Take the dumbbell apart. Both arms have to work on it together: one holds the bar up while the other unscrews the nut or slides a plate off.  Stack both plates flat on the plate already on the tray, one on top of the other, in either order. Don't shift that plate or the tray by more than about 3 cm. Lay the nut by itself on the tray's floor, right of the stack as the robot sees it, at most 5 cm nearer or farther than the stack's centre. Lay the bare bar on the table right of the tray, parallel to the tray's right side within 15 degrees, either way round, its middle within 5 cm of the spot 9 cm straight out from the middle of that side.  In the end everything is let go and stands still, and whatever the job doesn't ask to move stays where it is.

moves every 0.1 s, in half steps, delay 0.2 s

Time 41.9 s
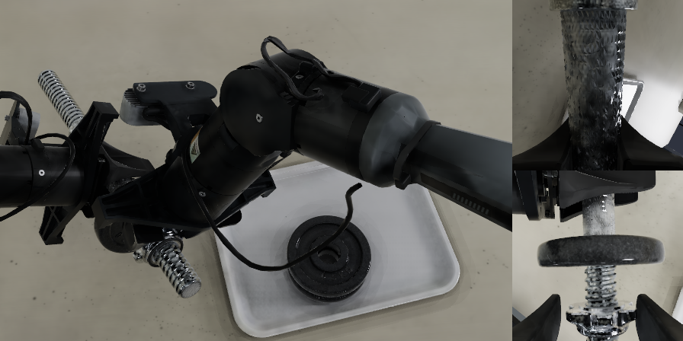C559 R477636315453588496580544540053 L470650338570563533545425548021

R501530490
R501558482
R496578476
R488584471
R470550468
R454512467
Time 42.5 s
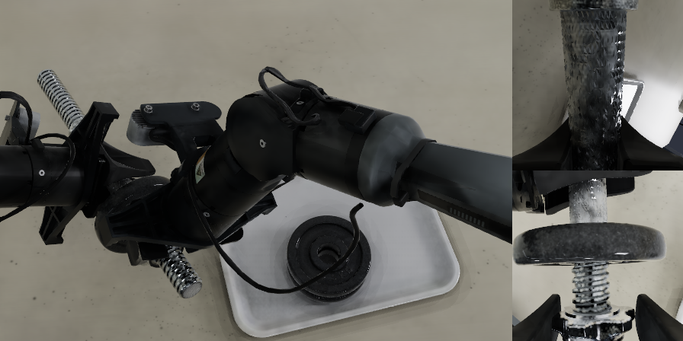C559 R477643313452588497580545539053 L470650338570563533545425548021

R474448496
R498402522
R530424534
R545452537
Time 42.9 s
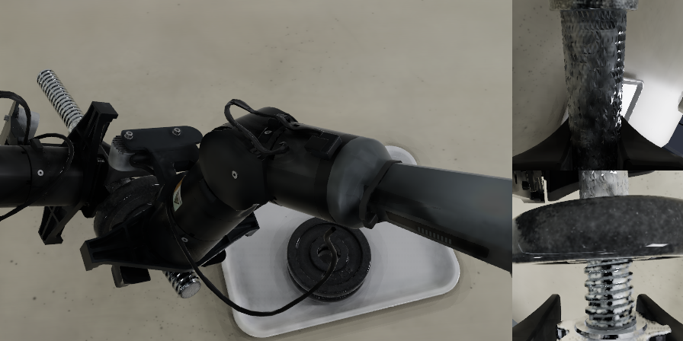C559 R474645310455589495581544538053 L470650338570563533545424548021

R523502514504498506500
R505550486
R488578471
R484590467
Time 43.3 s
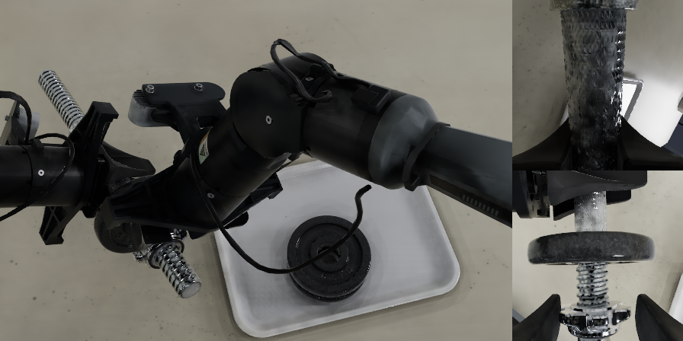C559 R479638315452588496580545539053 L470650338570563533545425548021

R470554466
R454512467
R472446496
R498400522
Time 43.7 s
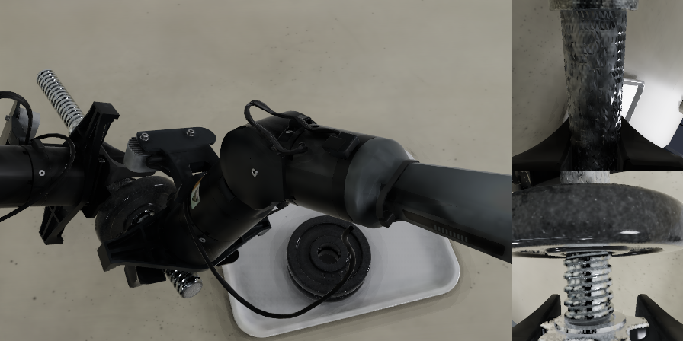C559 R475647310452588496580546540053 L470650338570563533545425548021

R528422534
R545454537
R525504514506498504500
R505550486
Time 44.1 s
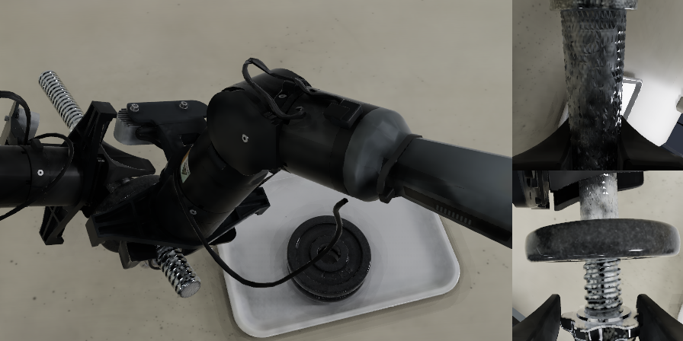C559 R477638313454589495581544539053 L470649338571562533544424548021

R488578473
R484588467
R470554466
R454512467
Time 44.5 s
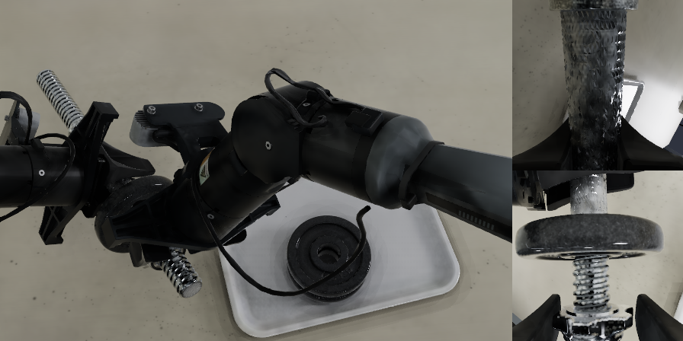C559 R478642312452588497580545540053 L470650339570563533545425548021

R472446496
R498400522
R527422536
R543452539
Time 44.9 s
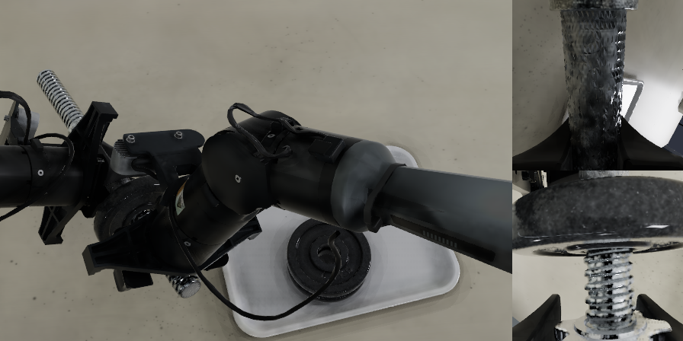C559 R475645309455589495581544539053 L470650338570563533545425548021

R525502516504498506500
R505550486
R488578471
R485590465
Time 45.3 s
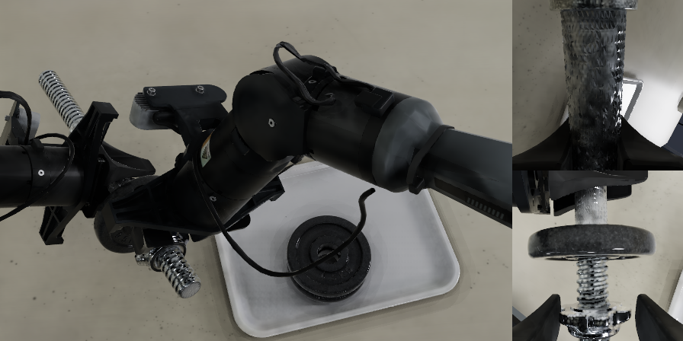C559 R479637314452588496580545540053 L470650338570563533545425548021

R470554466
R454512467
R472446494
R498400522
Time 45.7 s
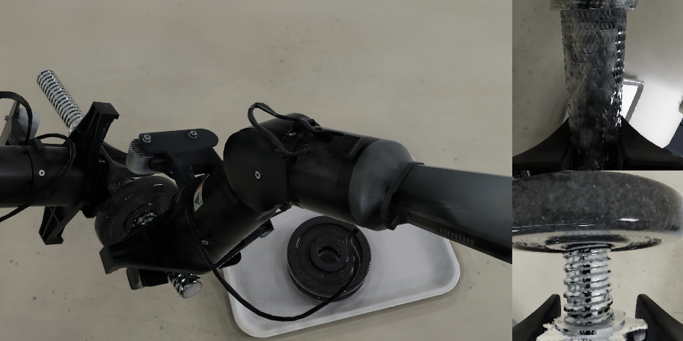C559 R476647309452588496580546540053 L470650338570563533545425548021

R530422534
R545452539
R523502516506498506500
R503550488
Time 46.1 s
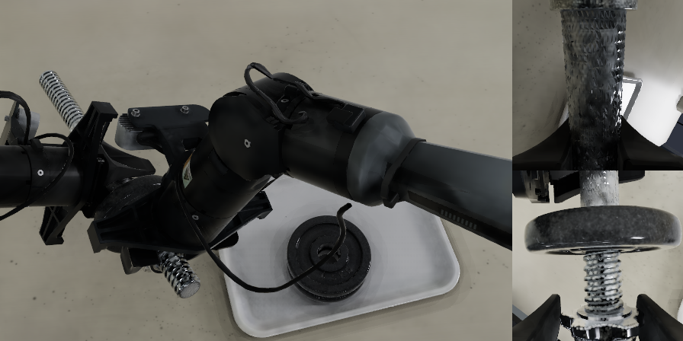C559 R477638312455589495581544539053 L471649338571562533544424548021

R488578473
R485590465
R470554466
R454512467
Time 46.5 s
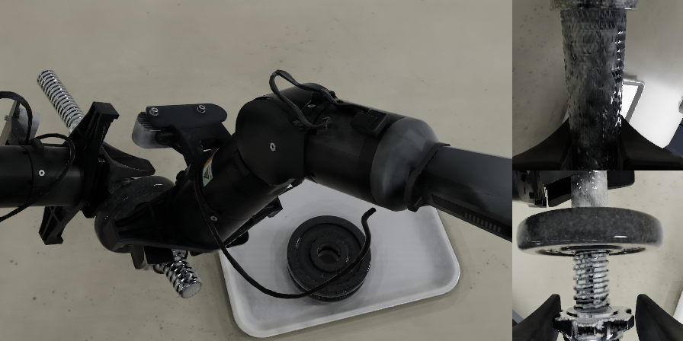C559 R478642312451587497579546540053 L470650338570563533545425548021

R472446494
R498400522
R530424534
R545454539
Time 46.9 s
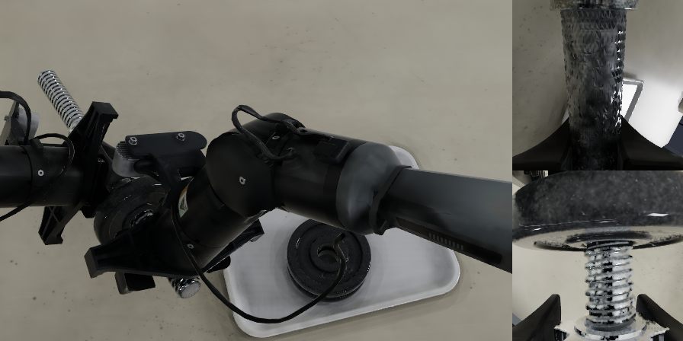C559 R475644308454589495581544539053 L470650338571563533545425548021

R523502514504500504500
R503550486
R488578471
R485590465
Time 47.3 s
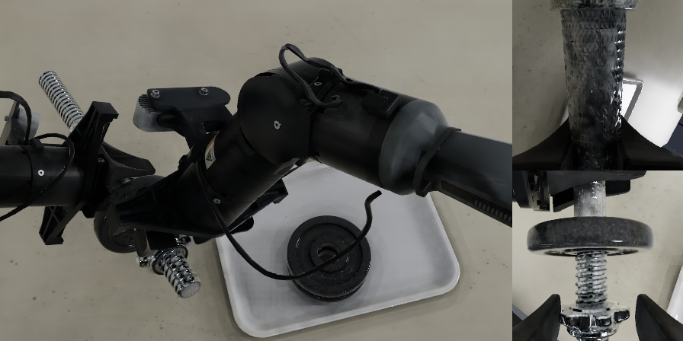C559 R480637313452588496580545539053 L470650338570563533545425548021

R470554466
R454512467
R472446496
R498400522
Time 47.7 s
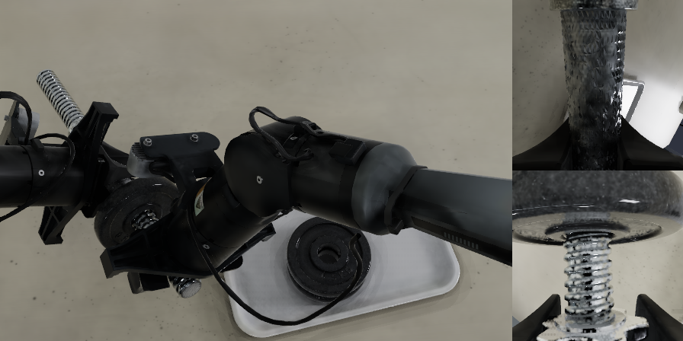C559 R476647308453588496580545539053 L470650339570563534545425548021

R510416525
R509440521506498504500
R503468512506498506500
R503484508504498506500
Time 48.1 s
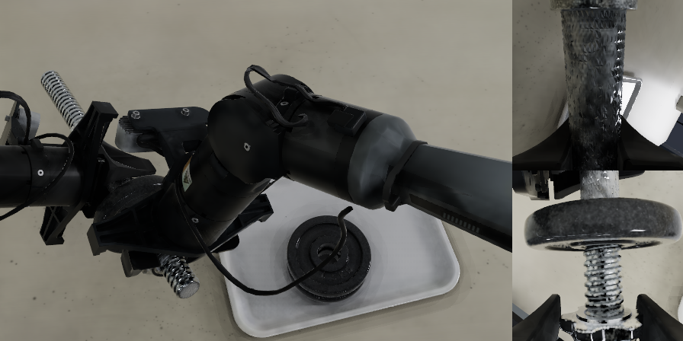C559 R477638310456590494582543538053 L471649338571562533544424548021

R506492506
R508498505
R506498504
R504500502
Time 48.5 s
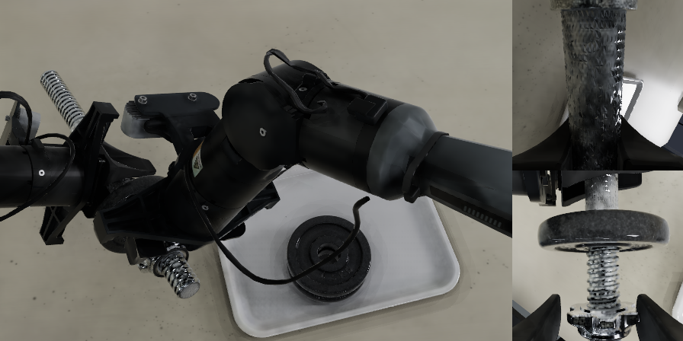C559 R478636312454589495580544540053 L471650338570563533545425548021

hold
hold
hold
R500530494
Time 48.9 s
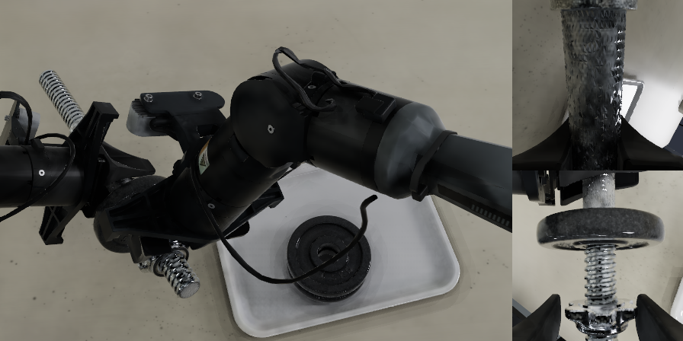C559 R479636312453588495580545540053 L470650338570563533545425548021

R501558486
R494578477
R486584471
R470550468
R454512467
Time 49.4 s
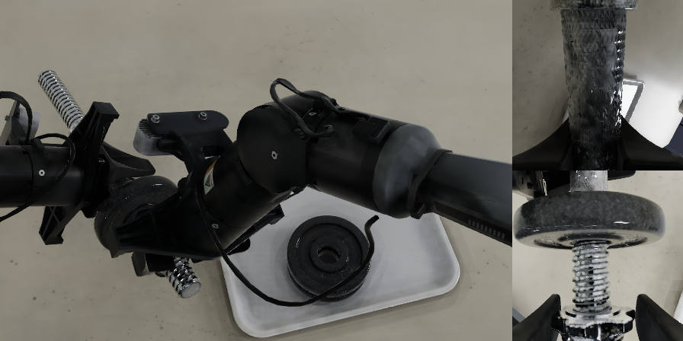C559 R479642310451587496580546539053 L470650338570563533545425548021

R474448494
R499402520
R530424534
R545454537
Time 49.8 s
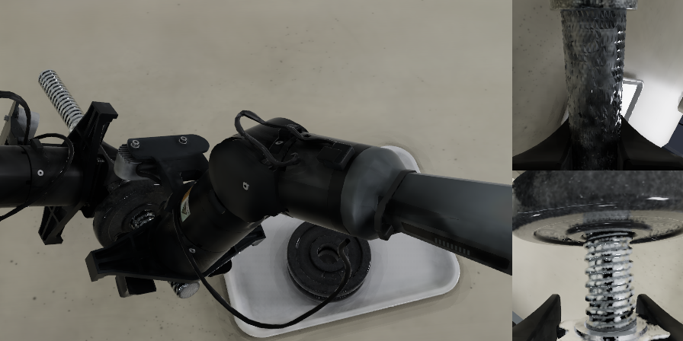C559 R475644307454589495581544538053 L470650338571563533545424548021

R525504514504498504500
R505550486
R490578471
R487590463
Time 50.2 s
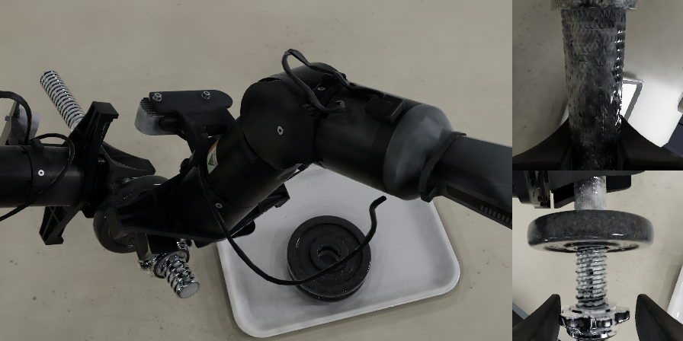C559 R480637313452588497580545539053 L470650338570563533545425548021

R471554464
R454512465
R472446494
R498402522
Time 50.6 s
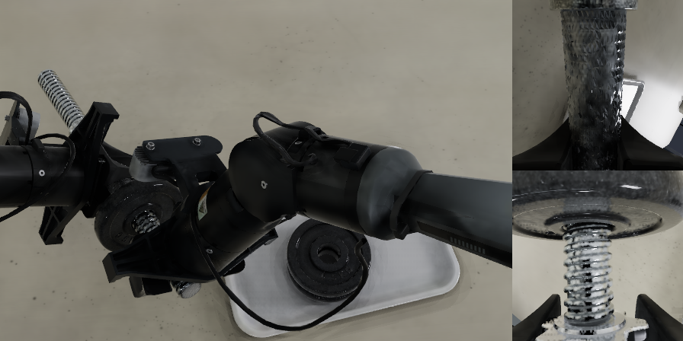C559 R477646307452588496580546539053 L470650338570563533545425548021

R530424534
R545452539504498504500
R525502516506498506500
R505550486
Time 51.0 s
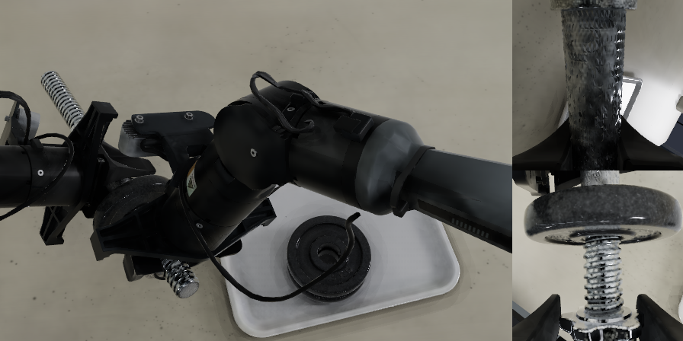C559 R478638310454589495581544539053 L471649338571562533544424548021

R490578471
R487590463
R471554464498498494500
R454512465
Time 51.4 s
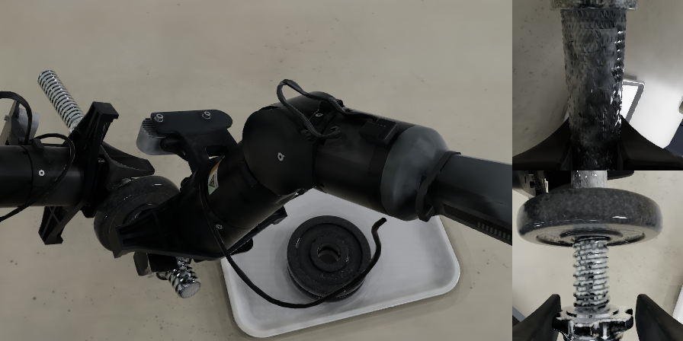C559 R479642310451587497579546540053 L470650339570563534545425548021

R472446496
R498402522
R530424534
R545454537
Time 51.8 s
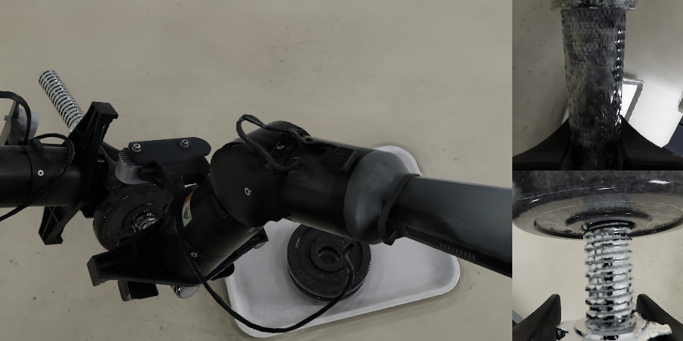C559 R476644307455589495581544539053 L470650338571563533545425548021

R525502516504498506500 L498502502
R505550486
R488578471
R487592465
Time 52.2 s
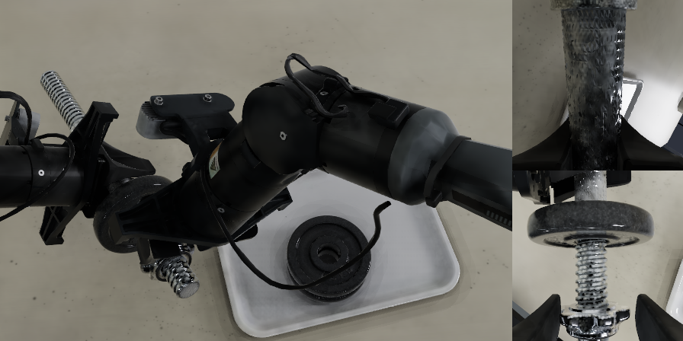C559 R481637312452588497580545539053 L470650338570563533545425548021

R471554464
R454512465
R472446494
R498400522
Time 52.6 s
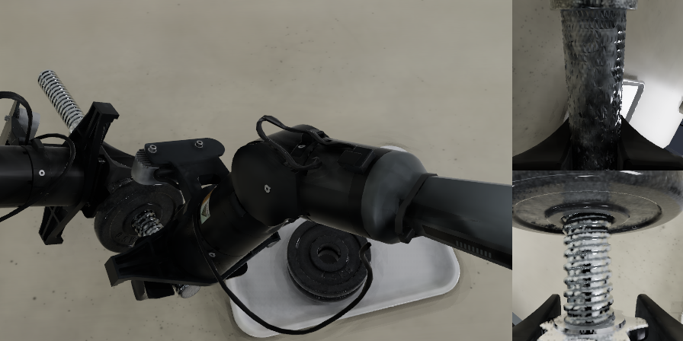C559 R477646306452588496580545540053 L470650339570563533545425548021

R530424534
R545452539
R525504516506498506500 L496506502
R505552486 L498504502
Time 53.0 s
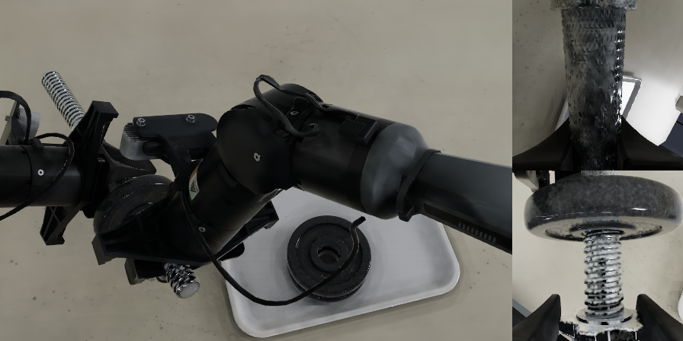C559 R479637309454589495581544539053 L471649338571562533544424548021

R490578471
R487590463
R471554464
R454512465
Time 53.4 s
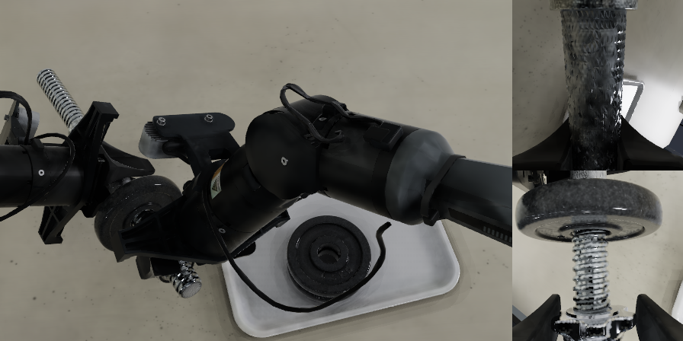C559 R480642309451587497579546540053 L470650339570563534545425548021

R472446494
R498400522
R527422536
R543452539
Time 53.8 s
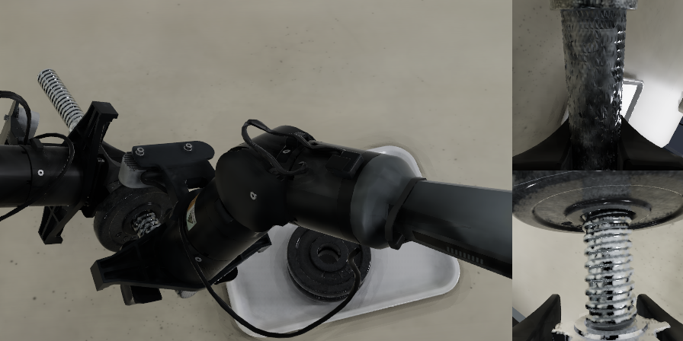C559 R477644306454589495581544539053 L470649338570563533545424548021

R523502516504498504500 L496504502
R505550486 L496504502
R490578471
R485590465
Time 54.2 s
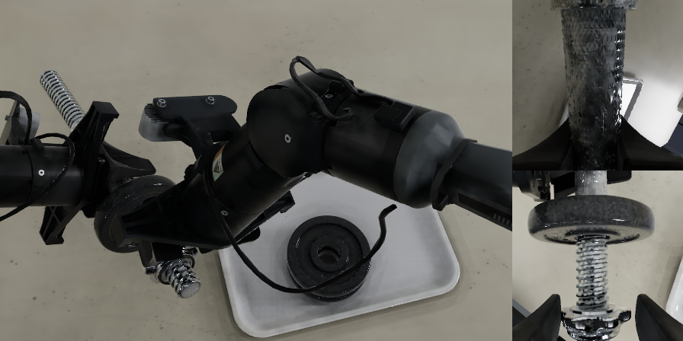C559 R481636311452588497580545540053 L470650338570563533545425548021

R471556464
R454512465
R472446494
R498400522
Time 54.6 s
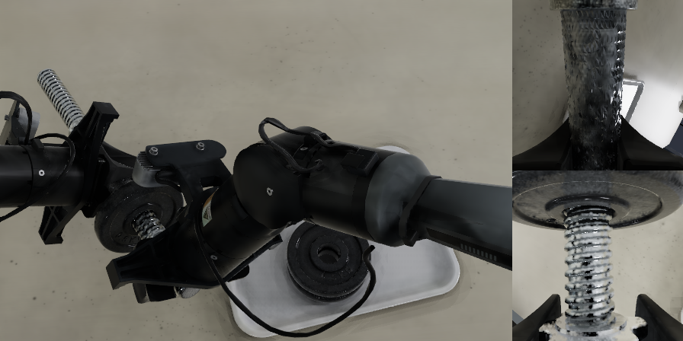C559 R478646305452588496580545540053 L470650338570563533545425548021

R512418525
R509442519504498504500
R505468510504500506500
R506486506
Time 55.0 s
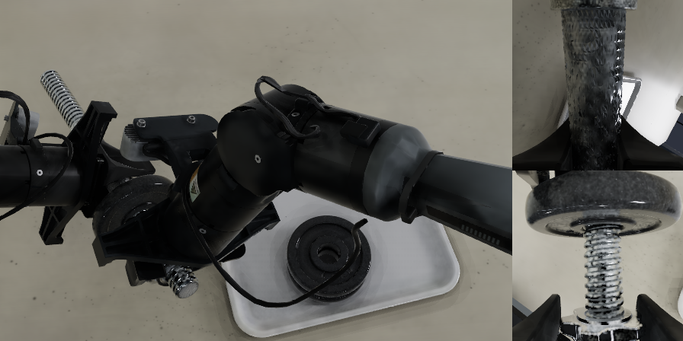C559 R479638308455589494582543538053 L470649338571562533544424548021

R508492505
R508498503
R506500502
R504500502
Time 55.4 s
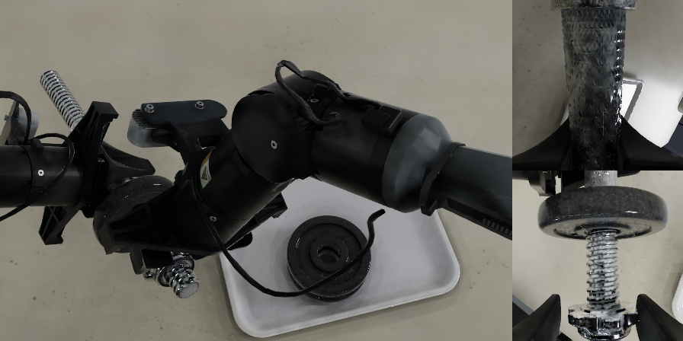C559 R480635309454589495580544540053 L470650338570563533545425548021

hold
hold
hold
hold
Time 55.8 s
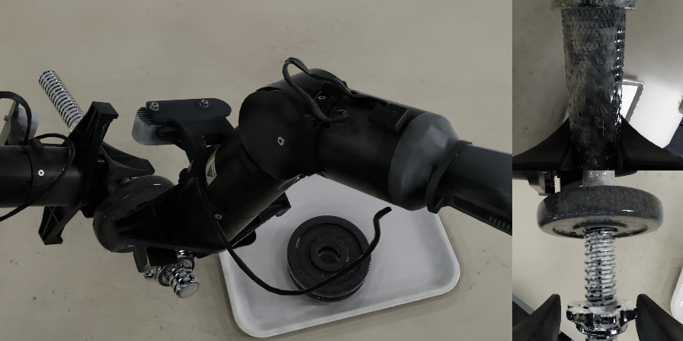C559 R480635310453588495580545540053 L470650338570563533545425548021

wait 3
R501530492
R501558486
R494578477
R486586471
R470552468
R456512467
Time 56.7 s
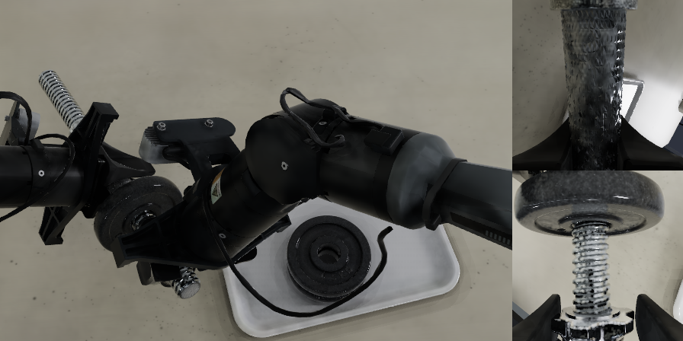C559 R480642308451587496580546539053 L470650338570563533545425548021

R474448494
R499400520
R530424534
R545454537
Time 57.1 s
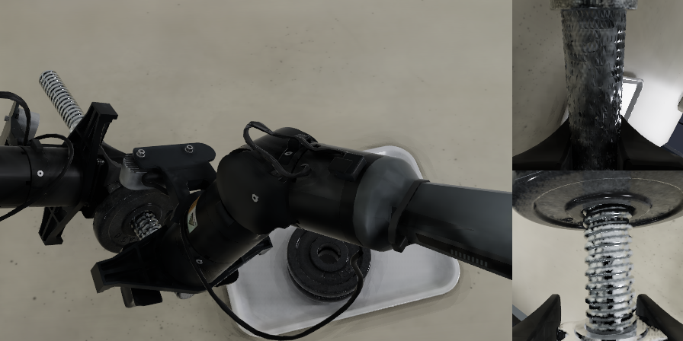C559 R477643305454589495581544538053 L470650338571562533544424548021

R525504516506498504500 L498502504
R505550486
R490578471
R485590463 L502496498
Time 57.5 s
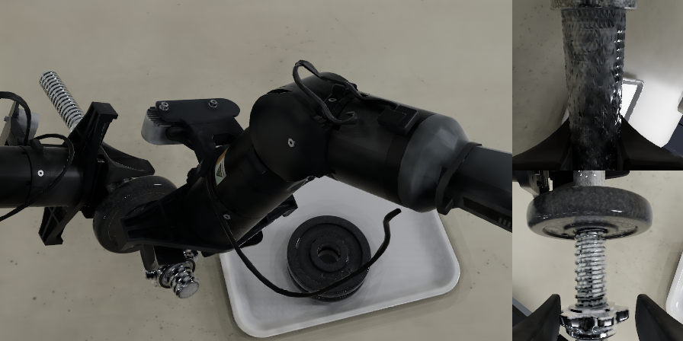C559 R482637310452588497580545539053 L470650338570563533545425548021

R471554464 L502496498
R454512467 L502496498
R470444496 L502496498
R496400522
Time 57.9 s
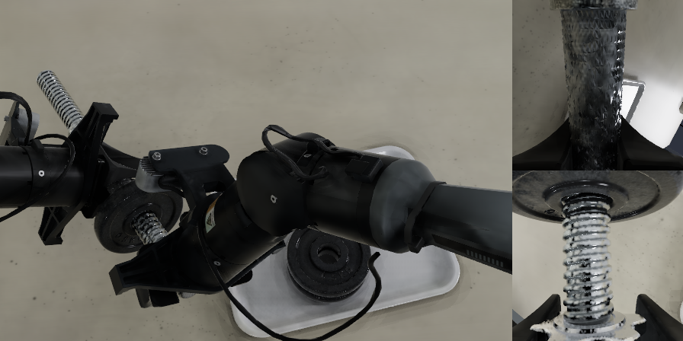C559 R479646305453588496580545540053 L470650338570563533545425548021

R527422536
R543452539504498504500
R525502516504498506500 L496506504
R505550486 L498504502
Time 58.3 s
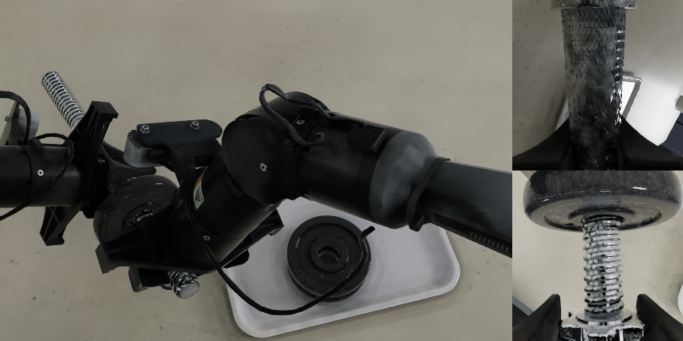C559 R480637307455589495581543539053 L471649338571562533544424548021

R488578471
R485590465
R471554464
R454510465
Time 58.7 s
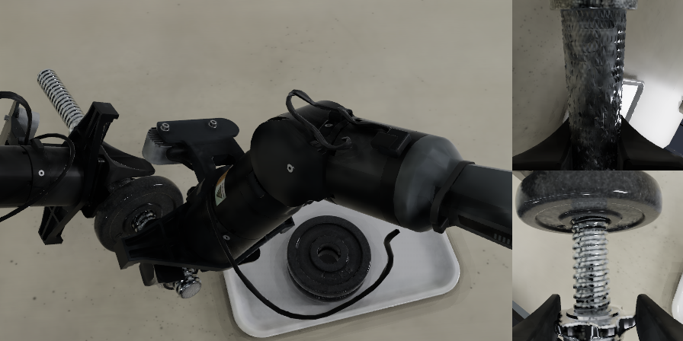C559 R481641307451587497580546539053 L470650338570563534545425548021

R472446494
R498400522
R527424536
R543452539504498504500 L498502502
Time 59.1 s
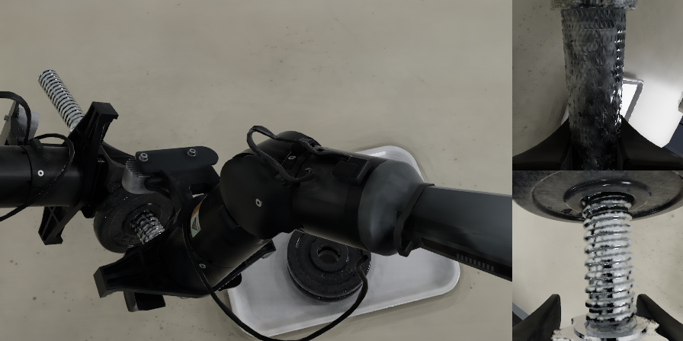C559 R478643304454589495581544538053 L470649338571563533545424548021

R523502516506498506500 L496504504
R505550486 L496504502
R490578471
R485588465
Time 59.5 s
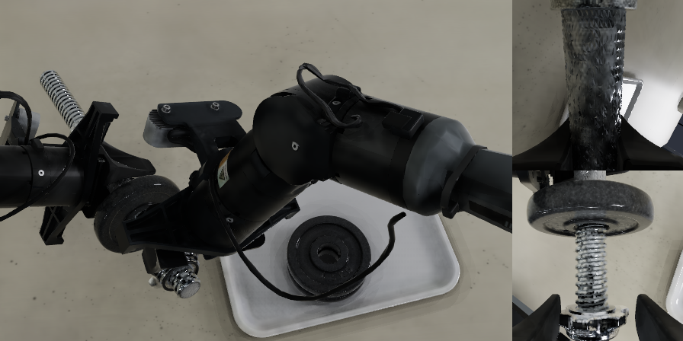C559 R482636309452588496580545539053 L470650338570563533545425548021

R469552464
R454510465
R472446494
R498400522
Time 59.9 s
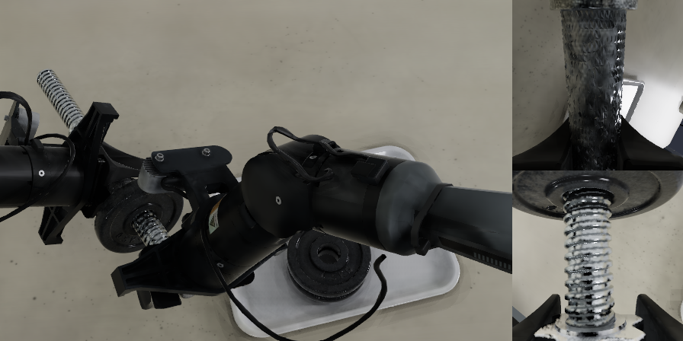C559 R479646304452588496579546540053 L470650338570563534545425548021

R527422536
R543452539
R523504516506498504500 L498504502
R505550486
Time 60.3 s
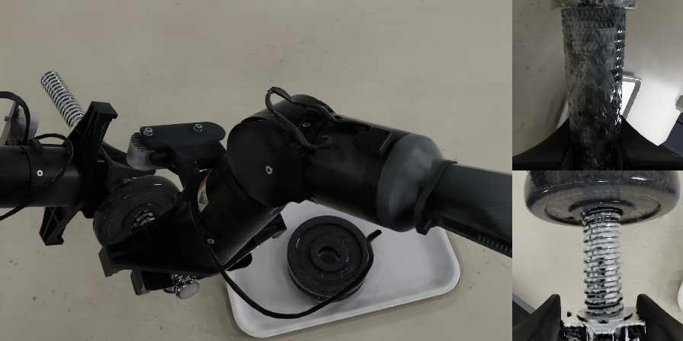C559 R480637307454589495581544539053 L471649338571562533544424548021

R490578471
R485590465
R469554464 L502496500
R454510465
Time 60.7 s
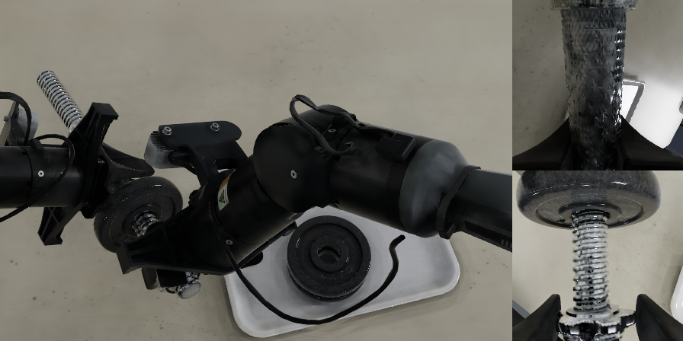C559 R481641306452587497580545540053 L470650338570563534545425548021

R472444494
R498400522
R527422536
R543452541504498506500
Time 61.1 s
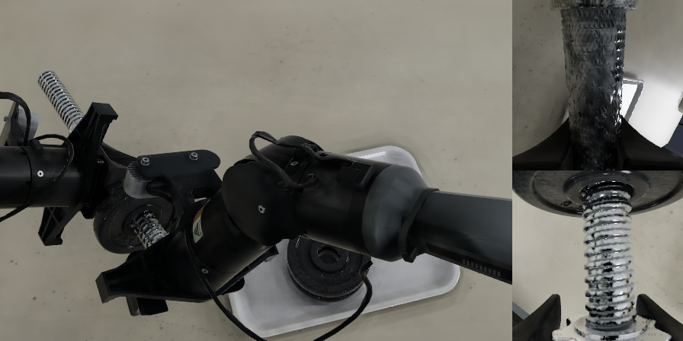C559 R478643303455589495581543539053 L470650338571563533544425548021

R523502516504498506500 L498502504
R503550488 L498502504
R488576471
R485590463
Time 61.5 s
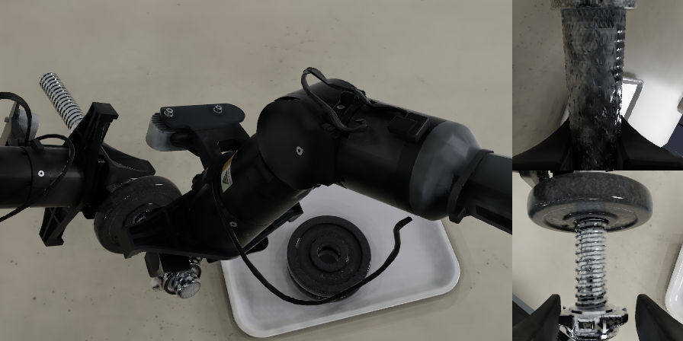C559 R483636308452588497580545540053 L470650338570563533545425549021

R471554464
R454512467
R472444494
R496400522
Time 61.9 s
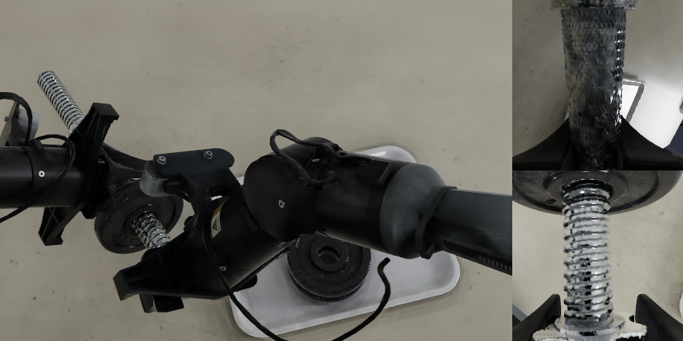C559 R480646303452588496580545540053 L470650338570563533545425548021

R510416525
R509440519504500504500 L498502502
R503466514506500506500 L496506502
R503486508 L496504500
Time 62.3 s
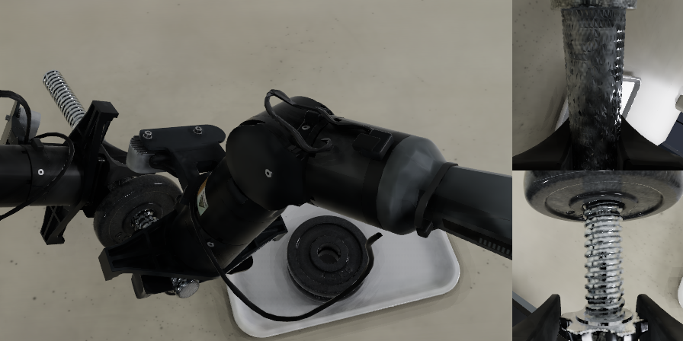C559 R480637305456589494582543538053 L471649338571562533544424548021

R508494507 L498504500
R510496505
R506498502
hold
